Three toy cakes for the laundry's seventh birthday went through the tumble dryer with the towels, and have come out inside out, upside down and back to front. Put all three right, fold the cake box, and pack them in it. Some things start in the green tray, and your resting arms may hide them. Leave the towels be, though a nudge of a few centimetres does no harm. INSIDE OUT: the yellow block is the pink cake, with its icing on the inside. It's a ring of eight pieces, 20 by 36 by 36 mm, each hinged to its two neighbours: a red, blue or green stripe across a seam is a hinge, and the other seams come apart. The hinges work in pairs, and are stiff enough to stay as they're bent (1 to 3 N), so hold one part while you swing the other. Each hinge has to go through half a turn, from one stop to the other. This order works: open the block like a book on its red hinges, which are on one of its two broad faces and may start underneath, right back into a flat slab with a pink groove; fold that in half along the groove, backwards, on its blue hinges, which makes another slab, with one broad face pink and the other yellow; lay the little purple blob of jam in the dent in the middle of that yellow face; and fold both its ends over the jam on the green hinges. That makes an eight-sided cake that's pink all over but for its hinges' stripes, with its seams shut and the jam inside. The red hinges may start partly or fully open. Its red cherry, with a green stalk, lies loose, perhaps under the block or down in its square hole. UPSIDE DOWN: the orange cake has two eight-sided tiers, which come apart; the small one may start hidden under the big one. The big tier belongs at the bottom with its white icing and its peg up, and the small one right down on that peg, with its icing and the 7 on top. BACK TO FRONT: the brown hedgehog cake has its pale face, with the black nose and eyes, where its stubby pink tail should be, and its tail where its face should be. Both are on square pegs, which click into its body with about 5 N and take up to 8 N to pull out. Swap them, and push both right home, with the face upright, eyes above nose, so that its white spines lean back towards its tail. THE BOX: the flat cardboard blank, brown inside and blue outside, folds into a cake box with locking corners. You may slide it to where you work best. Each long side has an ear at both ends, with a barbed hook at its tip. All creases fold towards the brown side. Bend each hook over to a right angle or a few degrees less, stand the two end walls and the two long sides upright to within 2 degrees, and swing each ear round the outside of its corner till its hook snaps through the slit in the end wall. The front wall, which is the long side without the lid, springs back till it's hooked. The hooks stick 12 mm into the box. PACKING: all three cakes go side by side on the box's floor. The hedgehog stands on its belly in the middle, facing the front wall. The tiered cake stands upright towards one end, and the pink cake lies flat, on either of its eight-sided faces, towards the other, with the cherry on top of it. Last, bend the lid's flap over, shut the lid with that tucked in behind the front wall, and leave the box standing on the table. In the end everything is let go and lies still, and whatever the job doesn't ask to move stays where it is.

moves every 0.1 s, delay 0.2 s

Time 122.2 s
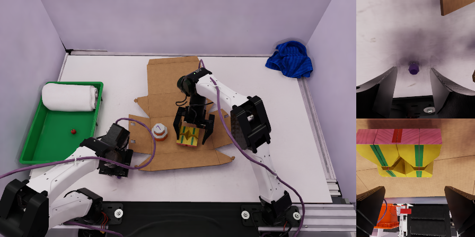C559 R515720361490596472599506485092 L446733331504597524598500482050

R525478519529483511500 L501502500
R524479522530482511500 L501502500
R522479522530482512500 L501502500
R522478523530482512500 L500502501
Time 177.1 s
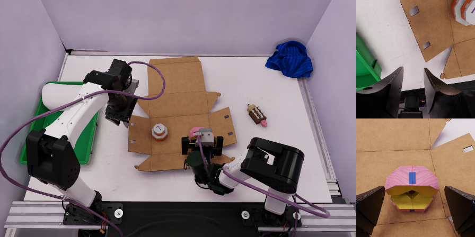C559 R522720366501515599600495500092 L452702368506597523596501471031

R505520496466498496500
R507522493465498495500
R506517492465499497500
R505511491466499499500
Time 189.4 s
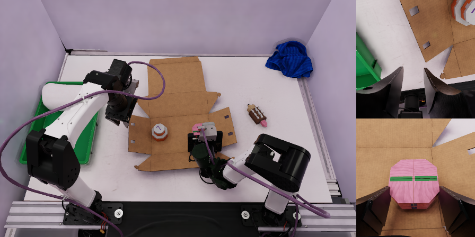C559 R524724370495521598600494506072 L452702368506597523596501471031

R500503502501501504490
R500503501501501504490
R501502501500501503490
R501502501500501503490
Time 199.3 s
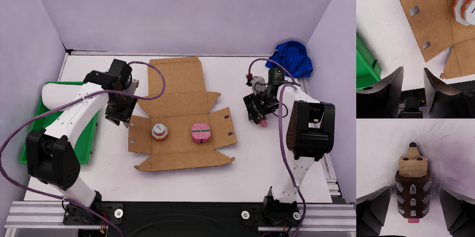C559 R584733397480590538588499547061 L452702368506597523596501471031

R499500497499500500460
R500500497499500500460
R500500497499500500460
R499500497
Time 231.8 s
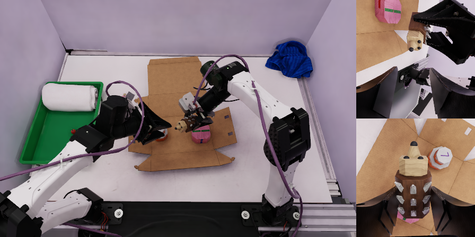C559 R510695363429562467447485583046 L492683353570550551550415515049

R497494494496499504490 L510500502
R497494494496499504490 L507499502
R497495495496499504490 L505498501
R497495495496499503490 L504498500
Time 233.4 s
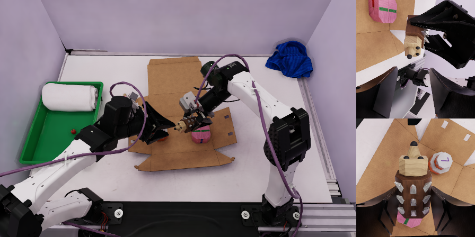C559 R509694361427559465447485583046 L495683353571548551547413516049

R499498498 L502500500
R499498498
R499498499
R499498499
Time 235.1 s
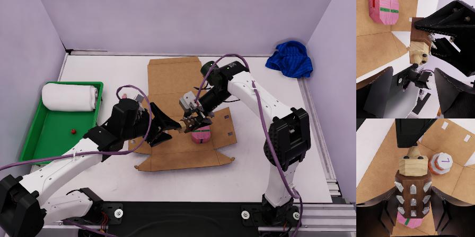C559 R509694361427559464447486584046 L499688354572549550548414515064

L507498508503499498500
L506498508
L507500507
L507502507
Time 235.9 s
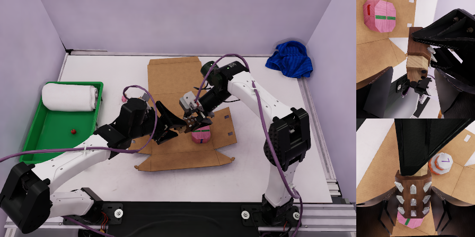C559 R509694361427559464447486584046 L503691358572547551547413514064

L501495503
L500495502
L501495502
L500496502
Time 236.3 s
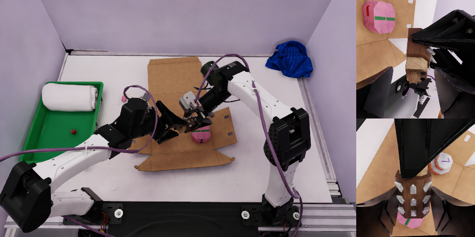C559 R509694361427559464447486584046 L504691358572547552547413513064

L500496502
L500496502
L500496502
L500496502
L500496502
L501496501
L501496501
L501496501
L500496502
L501496501
L501496501
L501496501
L500496502
L501496501
L501496501
L501496501
L501496501
L501496501
L501496501
L500496502
L500496502
L501496501
L501496501500500500460
L501496501500500500460
L501496501500500500460
L499501500499500501471
L500500499499500501471
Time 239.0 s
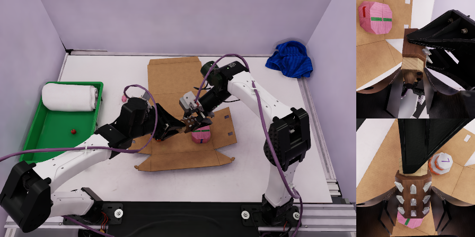C559 R509694361427559464447486584046 L504690358573545552546412512029

L499500500499500501471
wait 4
R504504504501500498490 L497496495500501501490
R508507507502501496490 L493492491500502500490
R511511510502502494490 L491489489
R513513512503502492490 L489486487
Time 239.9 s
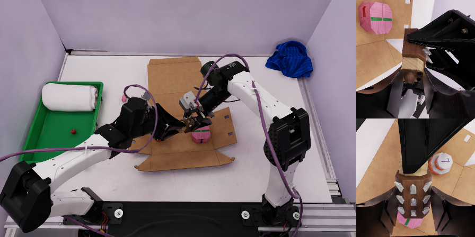C559 R509694361427558464447486584046 L504690358572545552546412512029

R516516514504503491490 L488486487501502499490
R514515515504502492490 L491488490
R512515513504502492490 L493488492502503498490
R511515511504501492490 L494490492501503498490
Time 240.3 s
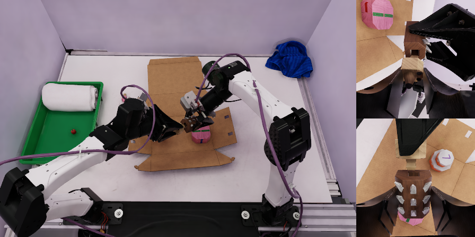C559 R510694362428560465448487585046 L502687356572546552546412513029

R511516512504501492490 L494489491502503498490
R512517512504501492490 L493487491502503498490
R511516512504501492490 L494488491503503498490
R509515511503501493490 L495490494502503498490
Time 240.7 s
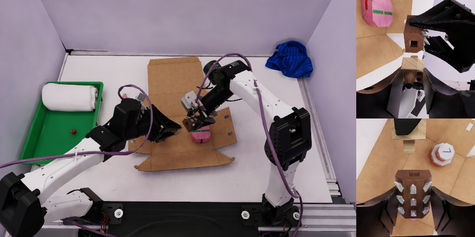C559 R512695363430563467449487585046 L500686354573545551546412513029

R508514509503501494490 L497493495502503499490
R507513509502501495490 L498494496502503499490
R506513509502500495490 L499494496502502499490
R506513508502500495490 L499493497503502499490
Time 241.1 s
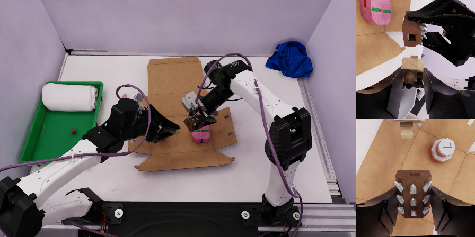C559 R513696364431565468449487585046 L499685354573545551545412513029

R506513508502500495490 L499493497503502499490
R505513508502500495490 L499492497503502498490
R505513508502500495490 L499492497503502498490
R505513508502500495490 L499492497503502498490
R505513508502500495490 L499492497503502499490
R505513508502500495490 L499493497503502499490
R504511507502500496490 L499493497503502499490
R503507505 L500495498502502499490
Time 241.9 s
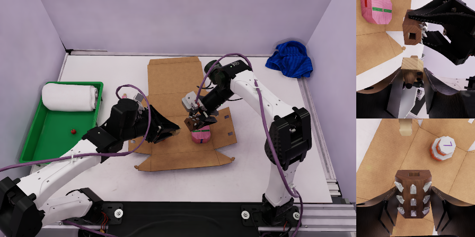C559 R514697364432566469449488585046 L499685353573545551546412513029

R502503504 L500495498502502499490
R501500503 L500495498502502499490
R501500502 L500495498
L500495498
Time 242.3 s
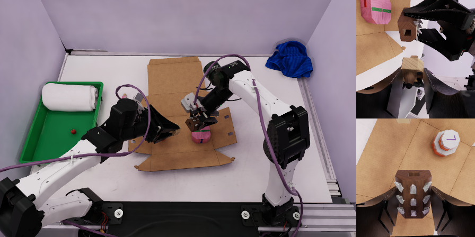C559 R515699365434568469449489585046 L499684353573545551545412512029

L500495498
L499495498
L499496499
L499497500
hold
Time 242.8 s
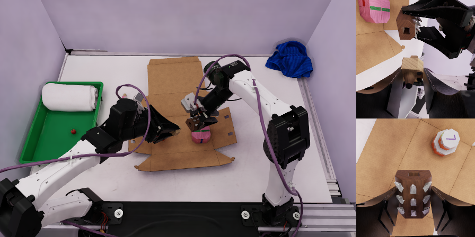C559 R515699365434568469449489585046 L499684353574544550545411511029

hold
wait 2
R498498498495507500490 L498499500
R495496497491514500490 L497498499
R493494495488521501490 L496498498499500500490
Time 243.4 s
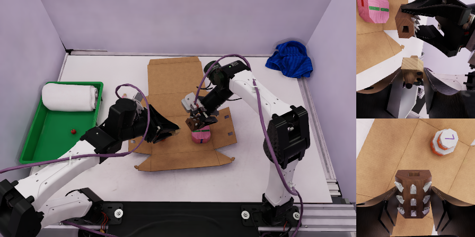C559 R515699366434568470449488585046 L499683353575544550545411510029

R491490493486525501490 L495498497
R488483492486526503490 L495499496
R485478494486527504490 L495499496498499501490
R484480494485527505490 L495499496
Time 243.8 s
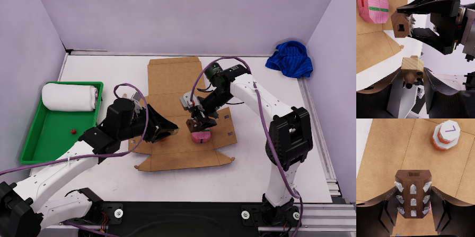C559 R515701366431568475464498593046 L498683353575543551545411510029

R483483492484526505490 L495499497
R482484492484526505490 L495498498
R482483492484526505490 L494498498498499502490
R483483495485526504490 L495498497
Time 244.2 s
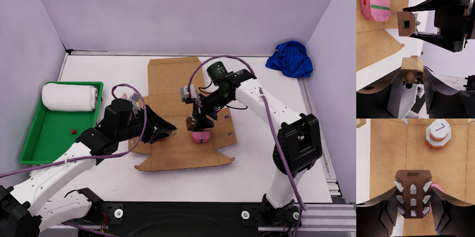C559 R513698364425565487493512599046 L496682352574544551545411511029

R486485497486527503490 L495497497
R489488501487527501490 L495496497
R493492502488527499490 L495495497
R494492504488527498490 L495495497499500501490
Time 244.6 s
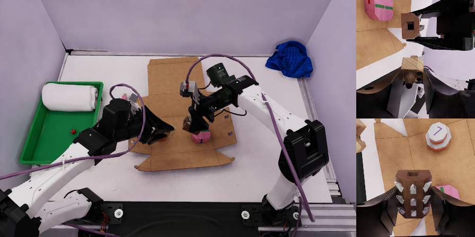C559 R510696363422563494513525596046 L495682351573546551546412513029

R494493504489527498490 L496495497
R495493504489527498490 L496495497
R495494504489528497490 L495495497499499501490
R496493504489528497490 L495496497
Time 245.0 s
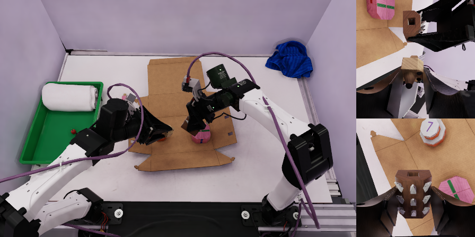C559 R510696363425566505537536586046 L493682350573546551547413513029

R496494504489528497490 L495495497
R496494504489528498490 L495496498
R497494505489528498490 L495496498498499501490
R497493504490528498490 L497497499
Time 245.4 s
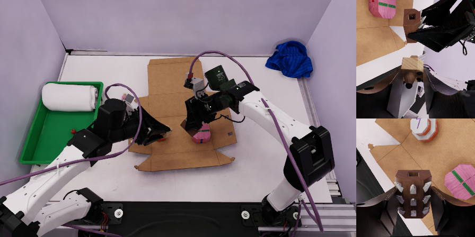C559 R510696363431571514558544569046 L492681349572547551547413514029

R497493504490528497490 L500497500
R497492503490528497490 L502499501
R498491502489528497490 L503501502
R498490503489528497490 L505501503
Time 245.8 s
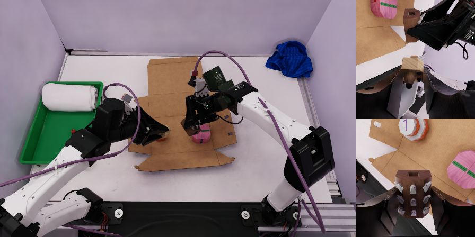C559 R511697364439576521575547546046 L491680349571548551547413515029

R498488505490528497490 L506502504
R497489505490528497490 L507503505
R498493504489528496490 L508502506
R498496504488528496490 L508501506
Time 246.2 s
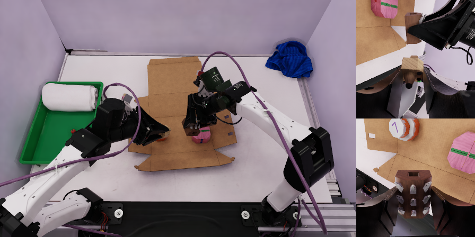C559 R511696364448582525585548521046 L491681349571549551548414516029

R498499504487529495490 L508500507
R498499503487529495490 L508500507
R499499503488529495490 L508501507
R499498502488528495490 L509501507
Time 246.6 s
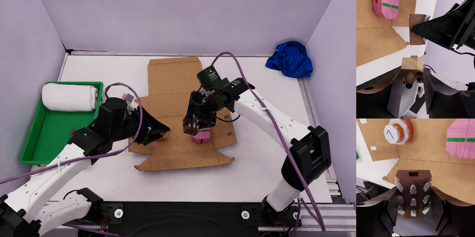C559 R512696364457587526589546494046 L492682350571549550548414516029

R500499501488528494490 L509502507
R500499501487528494490 L508502508
R500500500487528494490 L508503509
R501500499487529494490 L508503509
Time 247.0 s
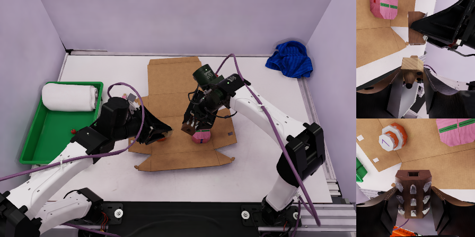C559 R512695364467591524586539467046 L493682351572549550548414515029

R502500499487529493490 L508503508
R502500499487528493490 L508503508
R502500499487528493490 L507503508
R503501497487528493490 L507503508
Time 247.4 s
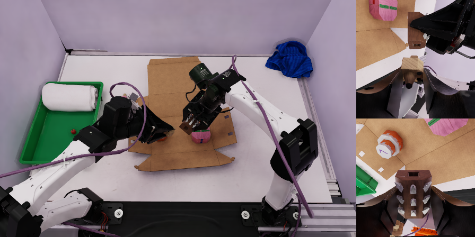C559 R512695364476596518576530442046 L495683352572549550548414515029

R503502496487528492490 L508503508
R503501496491521493490 L507503507
R502501497494514495490 L506502506
R502501497497508496490 L504501506
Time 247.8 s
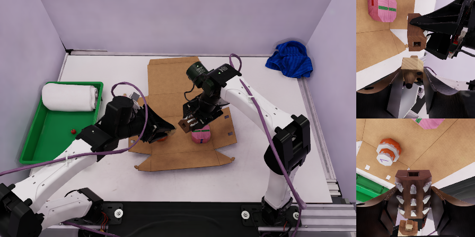C559 R512695364485598509558517420046 L496684353572549550548414515029

R501500498499504496490 L504501505
R500500499500503497490 L504501505
R500500500501502497490 L504501505
R500501500501502497490 L503501505
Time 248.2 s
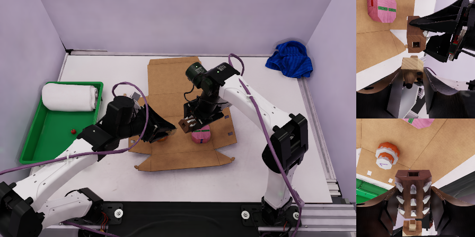C559 R513696364486599507554513417046 L496684353572548550548414515029

R500501500501501497490 L503502505
R500500500501501497490 L503501505
R500500500501501497490 L504502504
R500500500501501497490 L504502504
R500500500501501497490 L503502505
R500500500501501497490 L503502505
L503502505
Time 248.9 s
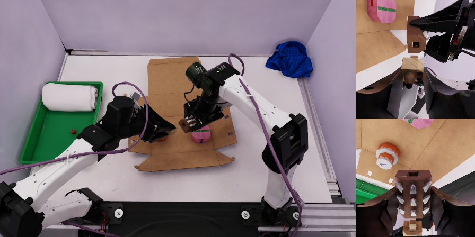C559 R513696364487599507554513417046 L496684353572548550548413515029

L504502504
L504502504
L503501504
L502500503
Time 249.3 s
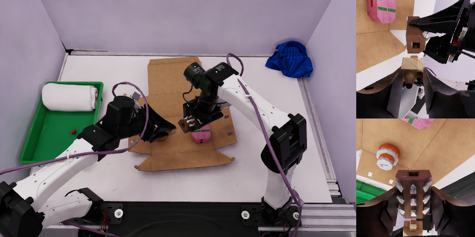C559 R512695364489599508554513417046 L496684353572548550548413515029

L502500503
L502501503
L502501503
L502500503
L502501503
L502501503
L502501503
L502501503
L502501503
L502501503
L501500502
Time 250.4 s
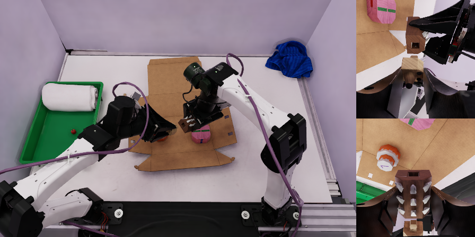C559 R512696364489599508553513416046 L497684354572548550548413515029

hold
hold
hold
L504500502
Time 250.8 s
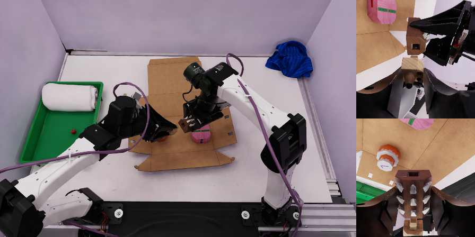C559 R512696364489599508553513416046 L497685354571549550548414516029

L506501503
L508502505
L508502505
L508500506
L509499506
L507498505
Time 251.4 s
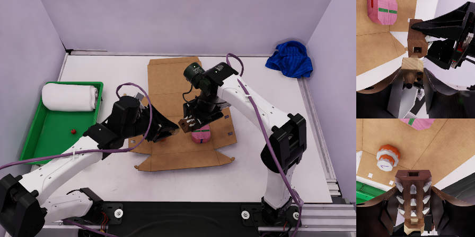C559 R512696364489599508553513416046 L499687355571550550548414517029

L505497504
L503495503
L502495502
L501496502
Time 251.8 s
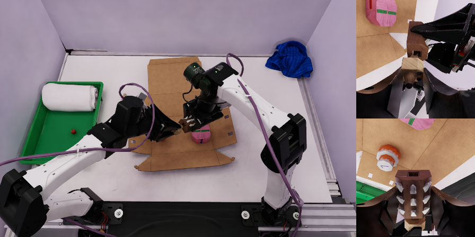C559 R512696364489599508553513416046 L501687356571550550548414517029

L501497501
L501497501
L501497501
L501497501
L501497501
L501497501
L501497501
L501497501
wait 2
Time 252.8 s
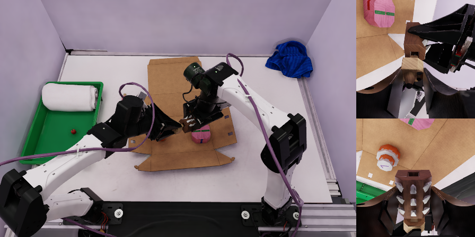C559 R512696364489599508553513416046 L501686356571549551547413516029

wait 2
R499500499 L503503502
R498499499500500501490 L506505504
R497499498499499502490 L509506506
R496498497 L510506507
R496498497 L509504507
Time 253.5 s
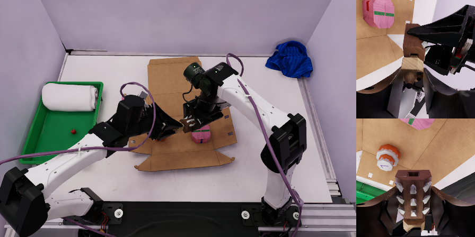C559 R512696364489599508553513416046 L502687357571549550548414516029

R495497498500499502490 L508504507
R494497498500499503490 L507503506
R492496496499499504490 L507504507
R489495495498498506490 L508504507
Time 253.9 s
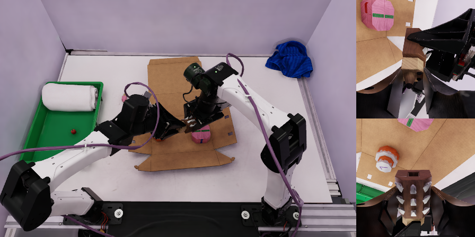C559 R513696364491599508553512416046 L505689358571549550548414517029

R487495493498498506490 L508505507
R487494493498498507490 L505504506
R485494492498497507490 L504503505
R483493491498497508490 L503503504
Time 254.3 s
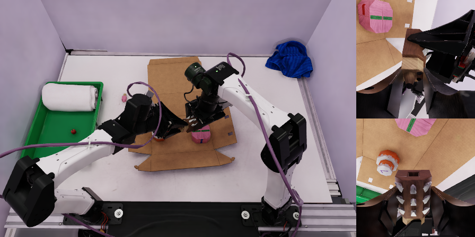C559 R515696365493599509552511415046 L506690360572549550548414516029

R483493491498496508490 L502503503
R483493491498496508490 L502503503
R483493490497496508490 L502502503
R483493490498496508490 L502503503
R483493490498496508490 L502503503
R483493490498496508490 L502503503
R483493490497496508490 L502503503
R483493490498496508490 L502502503
R483493490498497508490 L502502503
R483493491498497508490 L502502503
R483493491498497508490 L499500500501500500527
R483493491498496508490 L497498498500500500527
R483493491498497508490 L489493491500500500526
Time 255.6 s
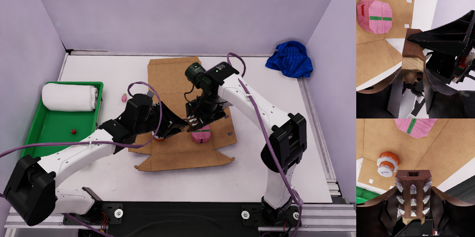C559 R515696365493599509552511415046 L507690360572549550548414516029

R491495497500498505490 L480488484
R499496505505494503490 L470482477
R502497507509489503490 L462480470
R505499509513484502490 L456489480500500505500
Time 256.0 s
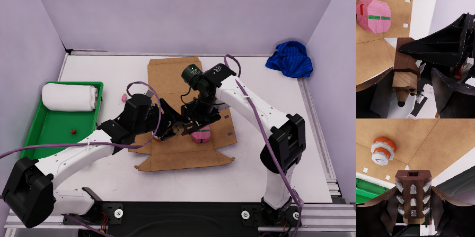C559 R510695361485599504555512417046 L505688358572548550547413515055

R507500509515482502490 L455498489502501509500
R509501508515482501490 L459514505503501515500
R509500510515483501490 L463524515503502520500
R508498511515485501490 L469523519505503520500
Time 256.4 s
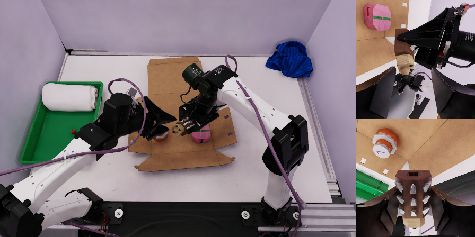C559 R509695361480598508565519426046 L494680357569546556547413513055

R508498511515485501490 L471522522506503520500
R508498511515486501490 L470522524507503520500
R508499511514486501490 L470520524507502519500
R507498511514486502490 L468519527508501520500
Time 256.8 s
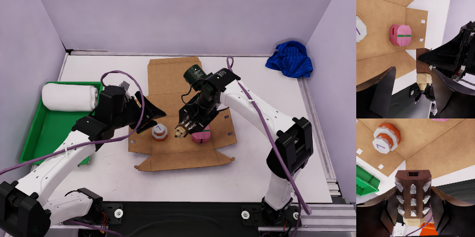C559 R509695361476596513575527440046 L485685365560553560561421510055

R507498512514486502490 L467519528509501521500
R507498512514487502490 L468517528509501520500
R507497512514487502490 L468516531510500520500
R507497512514487503490 L467514533511500520500
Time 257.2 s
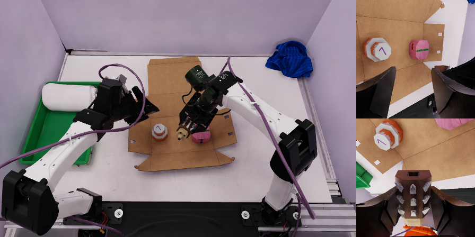C559 R509696361472594518582533454046 L478690374550558564573432505055

R506497512513487503490 L469512533511500519500
R506497511513487503490 L467511535511500520500
R505496511514486504490 L467510536512499520500
R504496510513487504490 L467509535512499519500
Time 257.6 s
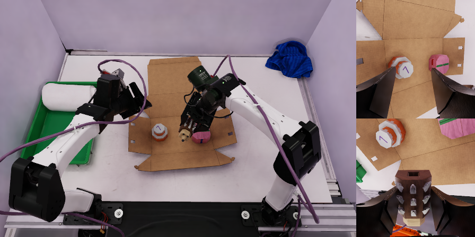C559 R510696362468592521587537468046 L470696384539560569583445501055

R504496510513486504490 L466509536512499519500
R503495510514486505490 L466509537512499520500
R503496510513487505490 L467508536512499519500
R503496509513486505490 L467507537512499520500
